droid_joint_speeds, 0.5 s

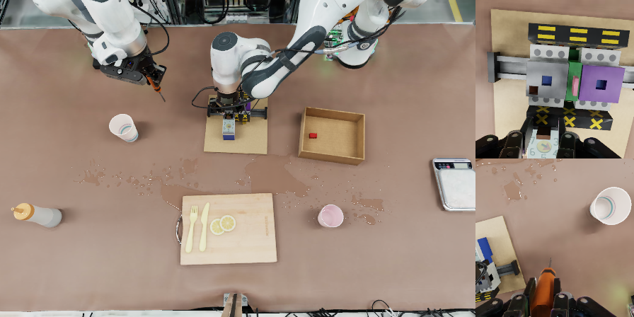R joints 37 -21 1 -141 4 120 54, 320 -249 288, -4 4 -100, -28 -96 -2, 22. L joints -26 35 -37 -109 38 136 95, 338 -13 92, 11 -1 -99, -1 100 -1, 30. Camera 860 27 1056, -34 -1 -94, 0 100 -1

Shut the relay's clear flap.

[0.00, 0.00, 0.00, 0.00, 0.00, 0.00, 0.00, 1.00, 0.00, 0.00, 0.00, 0.00, -0.01, 0.00, 0.00, 0.65]
